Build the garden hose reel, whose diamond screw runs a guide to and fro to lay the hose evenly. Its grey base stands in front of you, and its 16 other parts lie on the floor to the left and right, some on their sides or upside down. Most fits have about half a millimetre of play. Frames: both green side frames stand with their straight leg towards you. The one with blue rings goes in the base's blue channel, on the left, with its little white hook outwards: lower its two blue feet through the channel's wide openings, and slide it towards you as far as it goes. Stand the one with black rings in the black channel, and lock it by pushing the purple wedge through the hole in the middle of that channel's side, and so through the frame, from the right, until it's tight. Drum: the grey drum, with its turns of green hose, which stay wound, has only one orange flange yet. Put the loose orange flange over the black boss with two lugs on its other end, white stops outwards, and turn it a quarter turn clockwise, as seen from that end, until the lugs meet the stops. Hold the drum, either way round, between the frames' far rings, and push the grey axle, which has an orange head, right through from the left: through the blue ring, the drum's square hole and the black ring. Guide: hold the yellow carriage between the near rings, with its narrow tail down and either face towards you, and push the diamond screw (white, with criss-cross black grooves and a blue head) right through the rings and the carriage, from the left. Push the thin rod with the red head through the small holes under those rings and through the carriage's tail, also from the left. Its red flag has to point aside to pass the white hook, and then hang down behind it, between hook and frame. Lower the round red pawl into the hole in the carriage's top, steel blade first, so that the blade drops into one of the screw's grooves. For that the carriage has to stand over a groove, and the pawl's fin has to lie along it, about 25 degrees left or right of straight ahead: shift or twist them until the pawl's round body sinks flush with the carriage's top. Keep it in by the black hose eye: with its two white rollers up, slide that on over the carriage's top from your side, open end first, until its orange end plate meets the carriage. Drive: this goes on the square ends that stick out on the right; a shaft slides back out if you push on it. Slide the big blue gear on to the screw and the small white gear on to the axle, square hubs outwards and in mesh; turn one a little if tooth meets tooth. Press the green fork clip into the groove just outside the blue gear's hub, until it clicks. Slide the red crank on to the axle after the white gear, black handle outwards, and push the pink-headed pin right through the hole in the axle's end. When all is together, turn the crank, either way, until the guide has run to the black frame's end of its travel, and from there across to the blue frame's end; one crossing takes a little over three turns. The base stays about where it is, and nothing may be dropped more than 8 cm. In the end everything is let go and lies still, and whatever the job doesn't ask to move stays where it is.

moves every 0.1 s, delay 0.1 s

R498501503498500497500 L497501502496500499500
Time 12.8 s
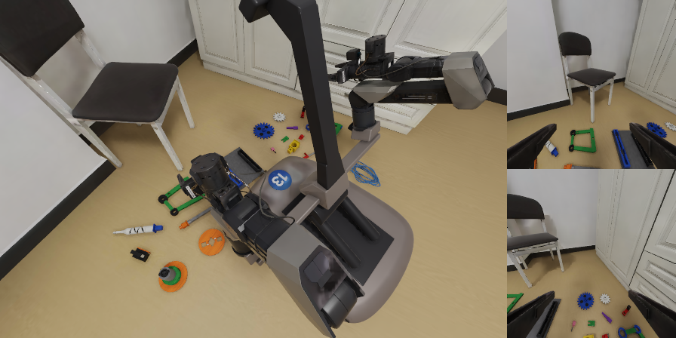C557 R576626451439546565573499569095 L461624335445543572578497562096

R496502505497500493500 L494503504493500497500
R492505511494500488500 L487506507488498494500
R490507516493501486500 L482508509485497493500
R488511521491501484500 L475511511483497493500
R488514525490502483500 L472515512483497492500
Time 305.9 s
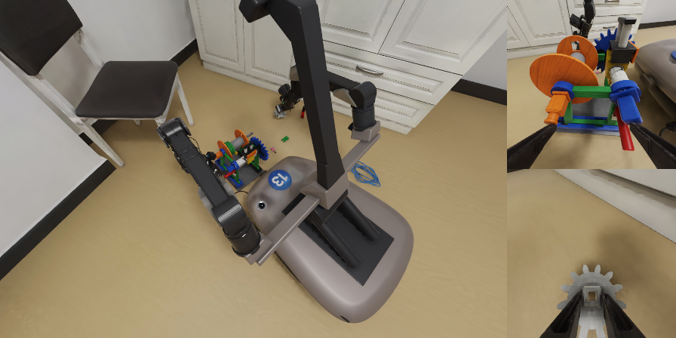C557 R544748524475588540591508540022 L461718397550571549570500429095

R477495476487506511490
R476496474486506511490
R478495475486506511490
R479494475486506510490
R480493475485506509490
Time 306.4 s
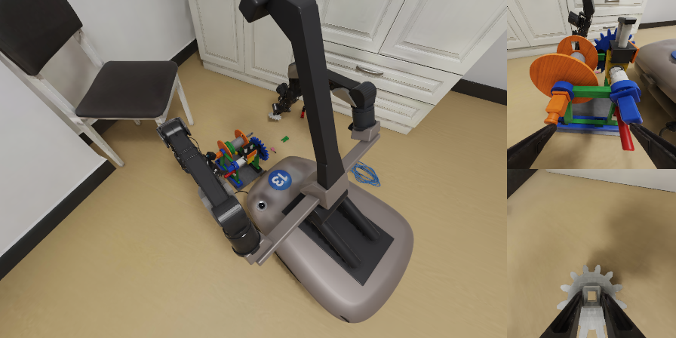C557 R534745512461590522591535521022 L461718397550571549570500429095

R480493474484506509490
R480492475485506509490
R481491475485506508490
R482491474484506507490
R482489474483506506490
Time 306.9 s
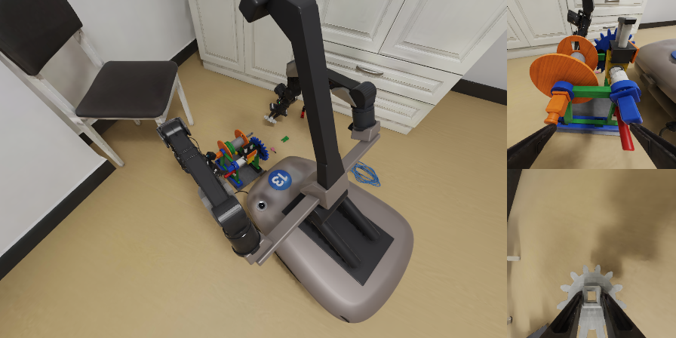C557 R527742502451587505587549500022 L461718397550571549570500429095

R483489474483506506490
R483488474483506506490
R485488474483506505490
R486487474483506504490
R486486474483506504490
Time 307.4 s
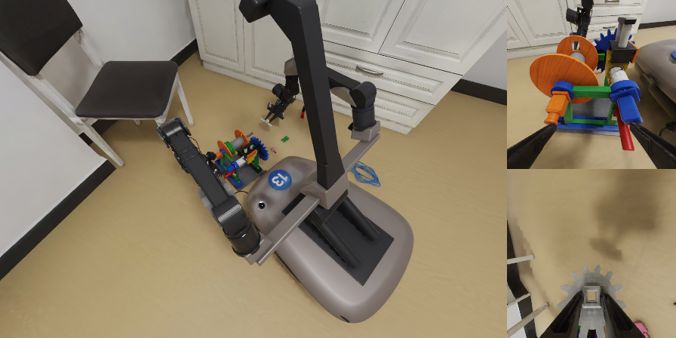C557 R521737491443581487581553474022 L461718397550571549570500429095

R486485474482505504490
R487485474482505503490
R487485475482505502490
R488484475482505502490
R489483475482504502490
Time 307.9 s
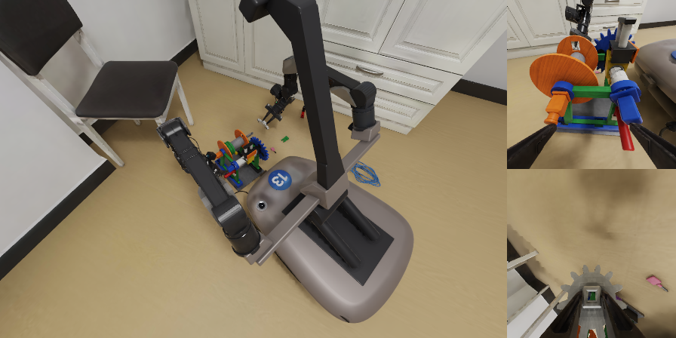C557 R516730480437572470574544450022 L461718397550571549570500429095

R490482476482504501490
R490482476481504501490
R490482476481504501490
R491482477481504500490
R492481477481503499490
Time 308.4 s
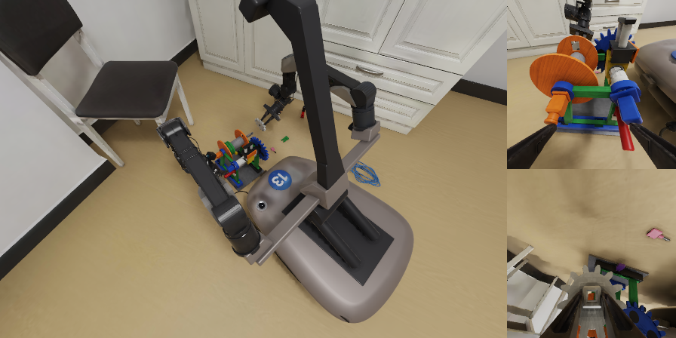C557 R512721470433559455568525432022 L461718397550571549570500429095

R490481477483502499490
R488482477484502499490
R486489479490501500490
R487496482496499500490
R489499485
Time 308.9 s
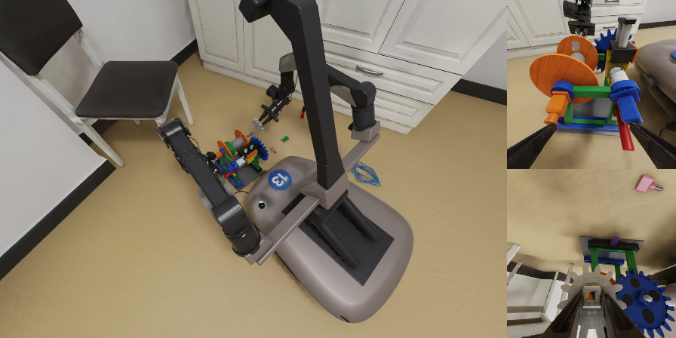C557 R508715461432550446566509425022 L461718397550571549570500429095

R491500488
R494501489
R496502489
R498503489498500499490
R498503489
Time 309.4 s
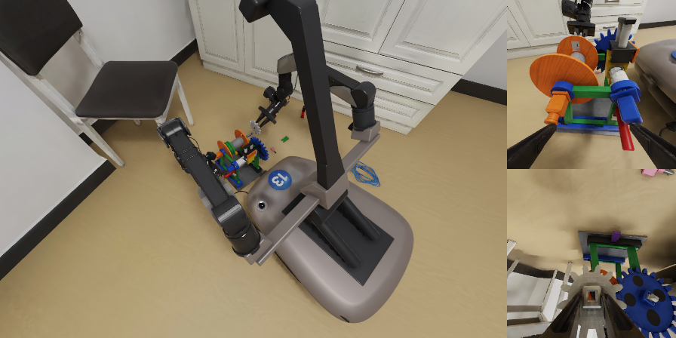C557 R505715459432550446566509425022 L461718397550571549570500429095

R498504488498499499490
R499504489
R500504491
R500503494
R500502495
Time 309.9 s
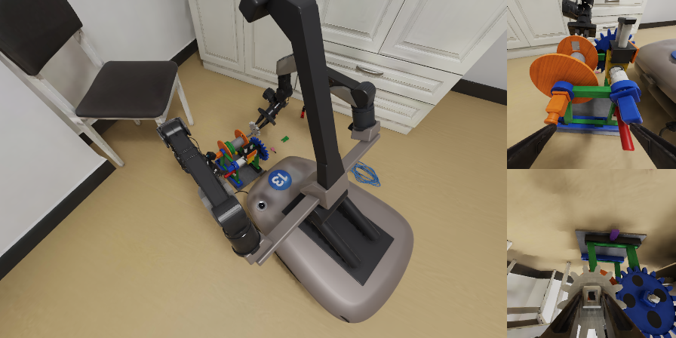C557 R504716456433550445566508426022 L461718397550571549570500429095

R500502495
R500501495
R500501496
R500501498
hold
hold
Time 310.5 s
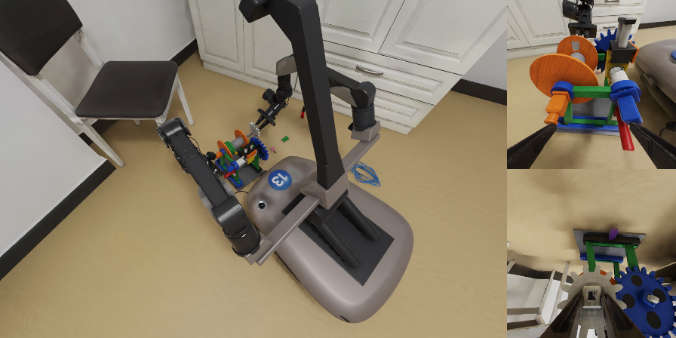C557 R504716455433550445567507426022 L461718397550571549570500429095

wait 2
R499500499499500499490
R498501497
R499501495499500498490
R499502495499500498490
R499502495498499499490
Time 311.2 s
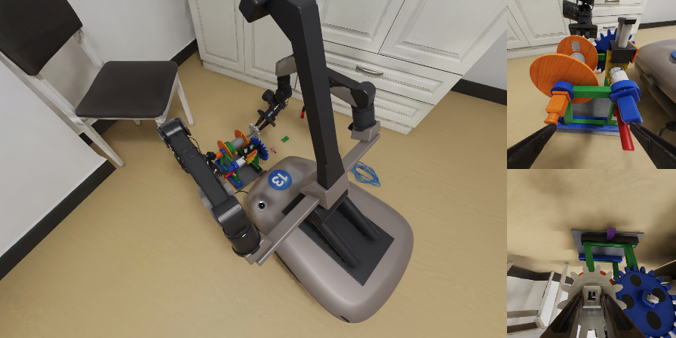C557 R504717454434550444567505426022 L461718397550571549570500429095

R499502495498499499490
R498501496
R497500497
R497500498
R497500498
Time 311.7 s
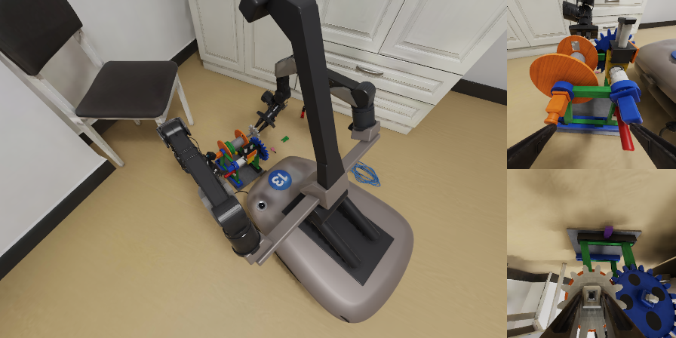C557 R503717452435550443567502426022 L461718397550571549570500429095

R496500497
R494500496
R494500496
R494500495
R494500494499500499490
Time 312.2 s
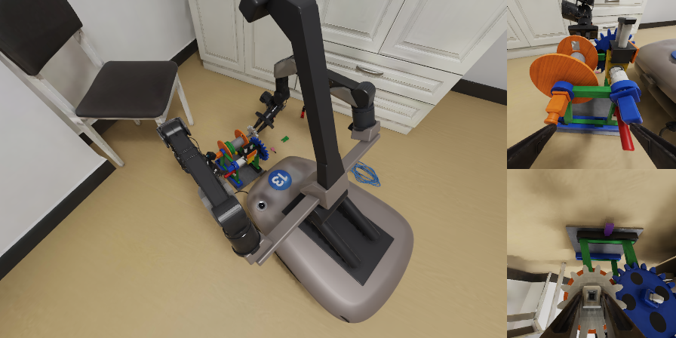C557 R501717450435550443567502426022 L461718397550571549570500429095

R494500494497500497490
R495500496497500497490
R495500496497500497490
R495500496496500497490
R496500496497500498490
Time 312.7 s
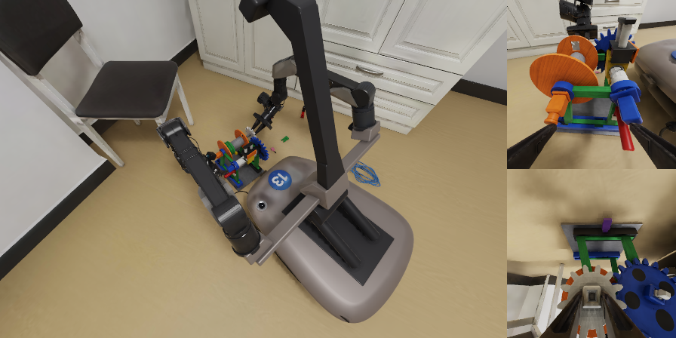C557 R499717448437550440567495426022 L461718397550571549570500429095

R495501496498500498490
R494501494497499497490
R494500494497499498490
R494500495497500498490
R495501495496500497490
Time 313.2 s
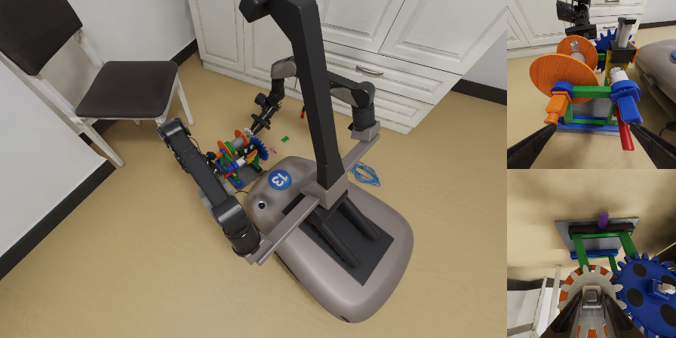C557 R497717447439550438566488426022 L461718397550571549570500429095

R495501495497500498490
R494500494
R494500495
R496500497
R495500496
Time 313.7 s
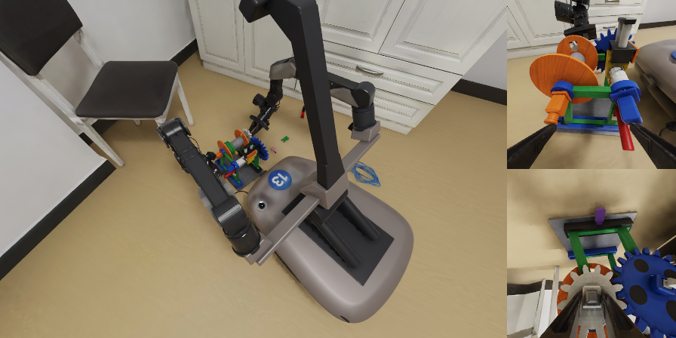C557 R495717444440549437566485426022 L461718397550571549570500429095

R495501496
R496500496
R497500497
R497500498
R496500498
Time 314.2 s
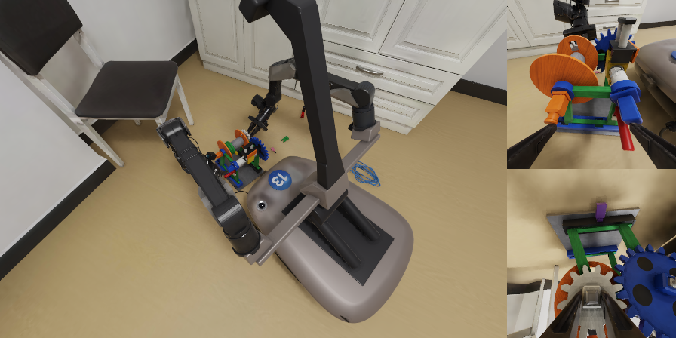C557 R493717443440549437566485426022 L461718397550571549570500429095

R496500497
R497500497
R497500498
R497500498
R497500498
R497500498
R500500500
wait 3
R500500500500500500521
R500500500500500500521
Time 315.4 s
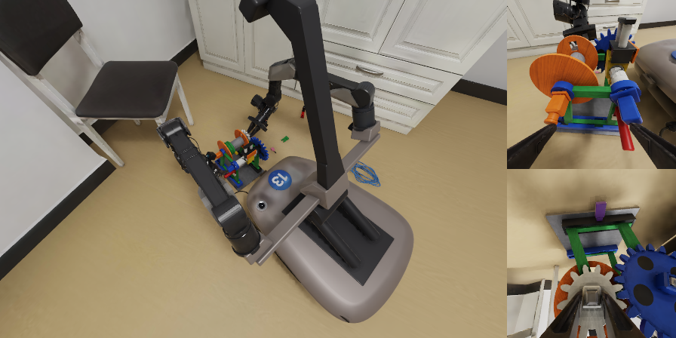C557 R493717443440549437566485426024 L461718397550571549570500429095

R500500500500500500517
hold
hold
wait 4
R507496508
R513492515
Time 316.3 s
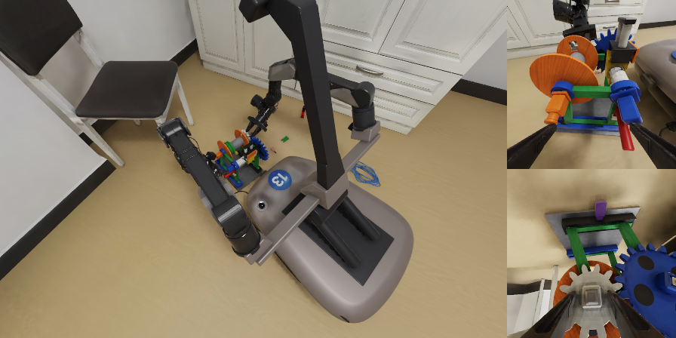C557 R494717443441549436567485427040 L461718397550571549570500429095

R519485522500501499500
R522481530
R517482526
R518496525504502498500
R522509524507502497500
